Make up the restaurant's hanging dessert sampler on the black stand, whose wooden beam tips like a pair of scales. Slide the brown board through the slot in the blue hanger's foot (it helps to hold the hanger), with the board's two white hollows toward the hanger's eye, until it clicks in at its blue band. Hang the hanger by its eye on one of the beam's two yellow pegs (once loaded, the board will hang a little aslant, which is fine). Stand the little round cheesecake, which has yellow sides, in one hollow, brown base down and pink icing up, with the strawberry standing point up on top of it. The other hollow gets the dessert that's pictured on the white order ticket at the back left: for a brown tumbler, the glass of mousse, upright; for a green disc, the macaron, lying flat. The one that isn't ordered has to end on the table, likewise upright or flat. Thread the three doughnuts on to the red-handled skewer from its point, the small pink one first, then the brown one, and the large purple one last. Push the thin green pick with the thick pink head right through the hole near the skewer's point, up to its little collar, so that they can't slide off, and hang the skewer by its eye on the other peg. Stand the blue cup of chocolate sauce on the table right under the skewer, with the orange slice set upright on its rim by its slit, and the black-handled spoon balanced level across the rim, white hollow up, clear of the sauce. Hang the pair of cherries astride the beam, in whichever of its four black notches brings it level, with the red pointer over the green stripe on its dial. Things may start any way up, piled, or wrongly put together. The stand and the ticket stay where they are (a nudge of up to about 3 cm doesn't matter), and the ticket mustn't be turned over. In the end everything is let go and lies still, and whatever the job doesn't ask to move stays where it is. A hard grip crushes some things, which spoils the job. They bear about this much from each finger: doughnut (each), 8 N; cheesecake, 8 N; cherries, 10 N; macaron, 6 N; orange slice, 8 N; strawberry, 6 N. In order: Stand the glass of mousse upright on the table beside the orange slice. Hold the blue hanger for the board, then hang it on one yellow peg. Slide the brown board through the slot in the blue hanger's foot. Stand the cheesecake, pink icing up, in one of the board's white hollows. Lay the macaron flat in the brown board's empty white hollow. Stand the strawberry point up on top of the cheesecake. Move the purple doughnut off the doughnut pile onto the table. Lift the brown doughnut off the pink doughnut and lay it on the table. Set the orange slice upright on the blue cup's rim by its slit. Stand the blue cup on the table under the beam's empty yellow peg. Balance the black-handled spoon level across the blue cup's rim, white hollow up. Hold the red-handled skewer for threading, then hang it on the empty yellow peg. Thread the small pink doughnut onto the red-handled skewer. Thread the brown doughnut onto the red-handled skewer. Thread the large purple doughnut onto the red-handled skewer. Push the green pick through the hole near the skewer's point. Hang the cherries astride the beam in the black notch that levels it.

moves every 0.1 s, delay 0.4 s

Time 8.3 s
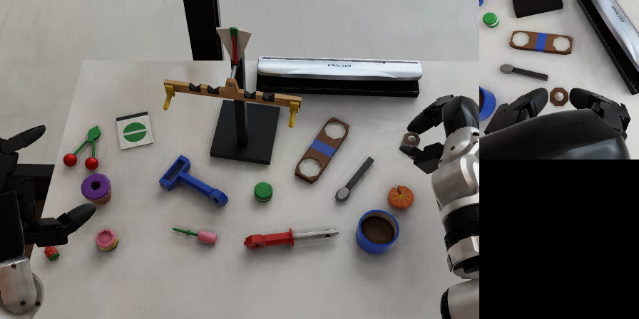C559 R548662355444578527545502589025e547625287 L437638332580504559462426556096e428641255

R500506501
R500505501
R500506502
R500505502
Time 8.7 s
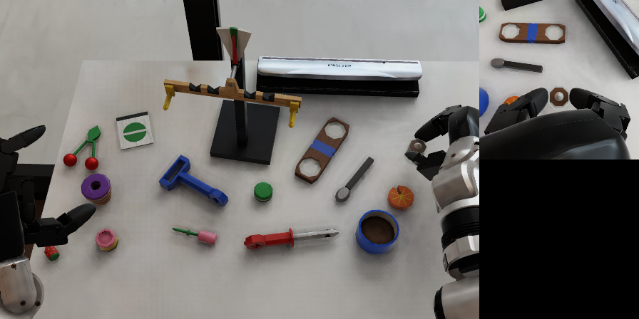C559 R550666355445578530551503586025e546626287 L437638332580504559462426556096e428641255

R500503501
hold
hold
hold
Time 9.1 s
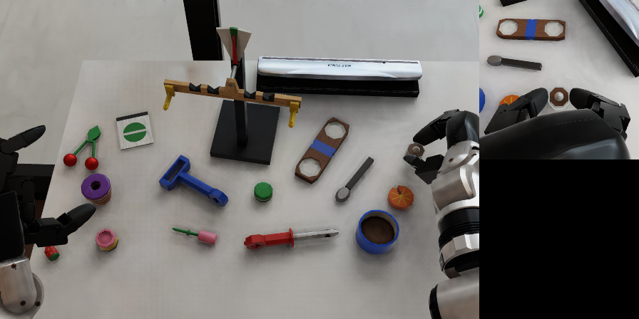C559 R550669355445578530551503586025e545626288 L437638332580504559462426556096e428641255

hold
hold
hold
R500499501500500499522 L500500500500500500460
R500499501500500499522 L500500500500500500460
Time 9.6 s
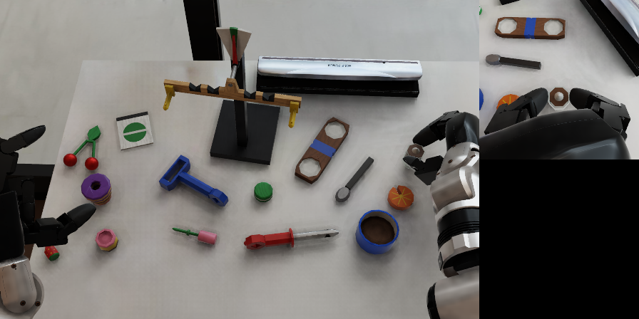C559 R550669355445578530551502586025e545626288 L437638332580504559462426556096e428641255

R500500500500500500514 L500500500500500500460
R500501500500500500510 L500500500500500500460
R500501500500500500507 L500500500500500500469
R500501499500500500506 L500500500500500500482
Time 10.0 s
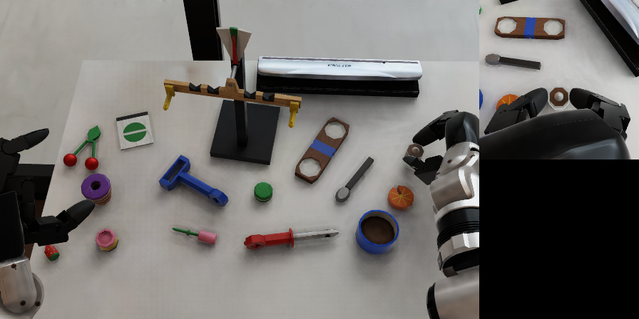C559 R550669355446578530551502586028e545626288 L437638332580504559462426556079e428641255

R500500500500500500505 L500500500500500500492
R500500500500500500505
hold
hold
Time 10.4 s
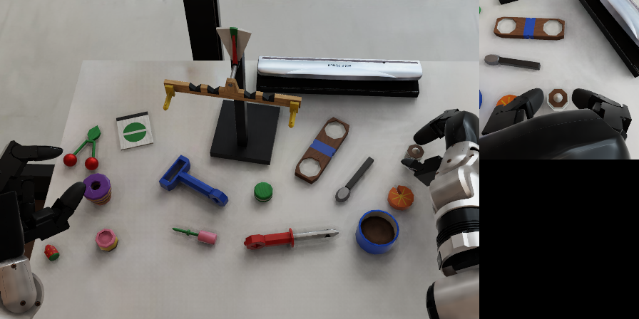C559 R550669355446578531551501586035e545626288 L437638332580504559462426556035e428641255

hold
hold
hold
R492490505 L507504502498500507500
